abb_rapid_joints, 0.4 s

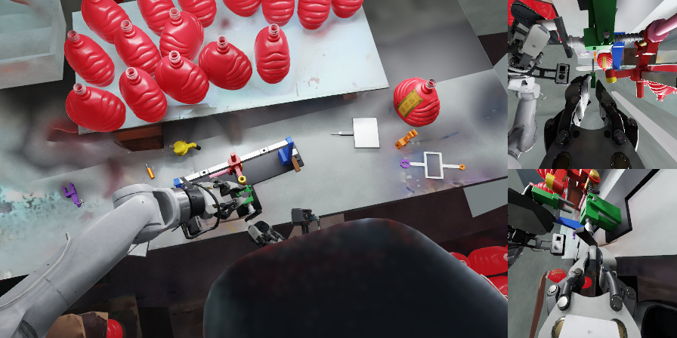R joints -84 -56 29 -97 -3 1 -26, 335 -9 56, 81 54 -25, 6 -50 -87, 11. L joints 24 -50 1 -87 -139 29 1, 405 -3 149, 9 -86 -50, 100 9 2, 8. Camera 163 35 1042, 31 -8 -95, -26 -97 0
T_ROB_R: MoveAbsJ [-83.8,-55.8,29.3,-96.8,-3.2,1.0,-26.0], vmax, fine, tool0;
T_ROB_R: g_MoveTo 11.3;
T_ROB_L: MoveAbsJ [23.5,-49.7,1.1,-87.3,-138.9,29.2,0.6], vmax, fine, tool0;
T_ROB_L: g_MoveTo 7.6;

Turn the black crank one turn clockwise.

T_ROB_R: MoveAbsJ [-83.1,-56.2,29.5,-95.5,-3.3,-0.4,-25.9], vmax, fine, tool0;
T_ROB_R: g_MoveTo 0.0;
T_ROB_L: g_MoveTo 0.0;
